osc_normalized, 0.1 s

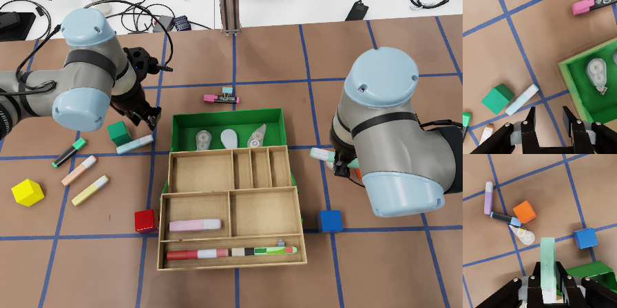R 438 -236 191, 8 -13 -99, -96 26 -11, 24. L 577 226 130, 0 0 -100, -35 -94 0, 41. Camera 183 -30 793, 41 4 -91, -1 -100 -5

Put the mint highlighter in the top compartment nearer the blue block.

[-0.097, 0.128, 0.011, -0.013, 0.025, 0.060, 1.00, -0.011, 0.166, -0.025, 0.000, 0.000, -0.060, 0.07]
